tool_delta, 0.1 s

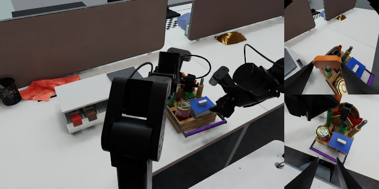R 251 480 502, -47 77 43, 67 0 74, 45. L 128 450 621, 32 49 81, 92 4 -38, 69. Camera 631, 0 65 76, 100 0 0

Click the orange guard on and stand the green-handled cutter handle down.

R500500500500500500501 L494500498499503499459
